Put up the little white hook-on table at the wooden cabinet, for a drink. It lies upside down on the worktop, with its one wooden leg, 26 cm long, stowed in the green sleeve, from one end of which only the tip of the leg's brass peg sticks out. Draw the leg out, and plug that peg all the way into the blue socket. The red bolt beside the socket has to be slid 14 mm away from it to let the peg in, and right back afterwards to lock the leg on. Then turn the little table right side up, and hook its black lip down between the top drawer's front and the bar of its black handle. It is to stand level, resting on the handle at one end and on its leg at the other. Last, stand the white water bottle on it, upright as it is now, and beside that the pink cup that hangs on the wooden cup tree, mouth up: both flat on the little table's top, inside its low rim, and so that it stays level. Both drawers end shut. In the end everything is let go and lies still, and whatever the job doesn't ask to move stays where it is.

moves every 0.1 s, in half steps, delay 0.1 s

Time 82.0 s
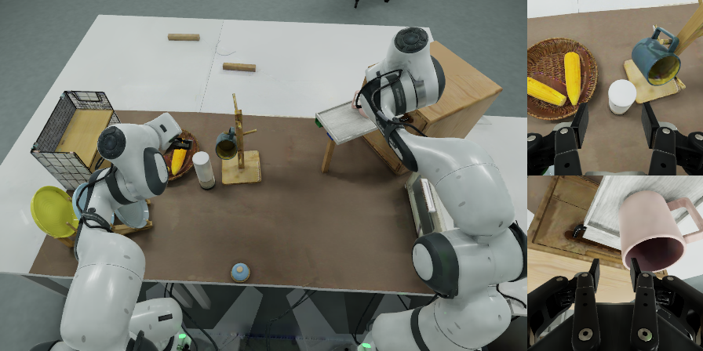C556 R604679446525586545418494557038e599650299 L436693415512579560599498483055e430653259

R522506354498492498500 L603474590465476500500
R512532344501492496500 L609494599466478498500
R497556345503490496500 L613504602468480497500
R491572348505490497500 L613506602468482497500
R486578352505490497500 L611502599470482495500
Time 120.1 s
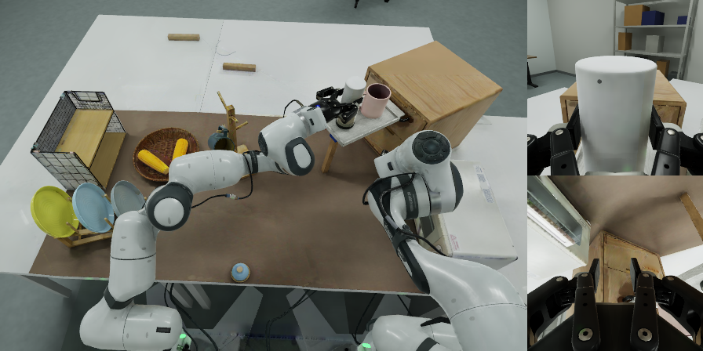C556 R602700391522586546413495549038e593654240 L573676445584495555555499416061e436689352

L500510500
L502508500
L502508500
L502508500
L502508500
L502508500
L502508500
L502508500
L500508500498500502528
L500508500498500502528
L500508500498500502528
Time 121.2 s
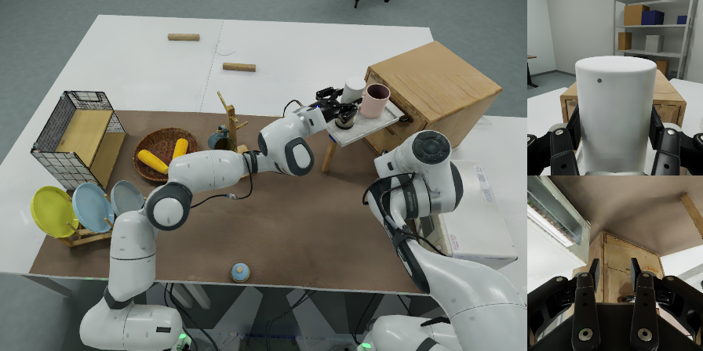C556 R602700391522586546413495549038e593654240 L573678445584496554554499416074e435689352

L498500502498500500520
L479480492499498496507
L464472482
L443472466
L429476452
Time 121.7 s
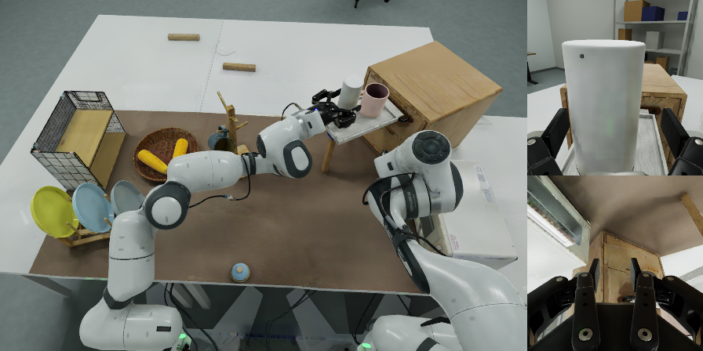C556 R602700391522586546413495549038e593654240 L569679444583496555555498417088e429686351

L417476440497500504500
L410476432497500508500
L402468429489500518500
L397464426483500528500
L408464432480500533500
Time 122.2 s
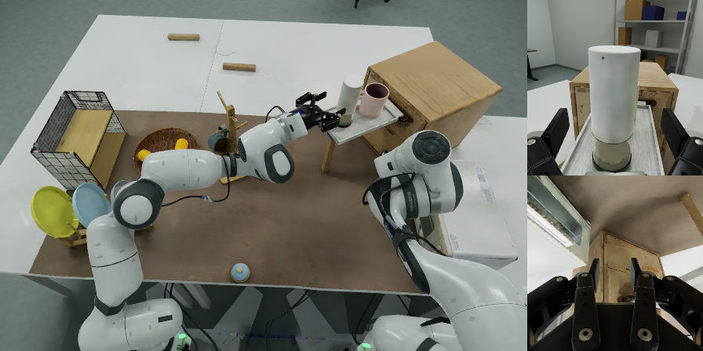C556 R602700391522586546413495549038e593654240 L555675437584501554554497416088e416677346

L421472440482498536500
L448488457487496528500
L474496471493494519500
L493496481496496510500
L503490484
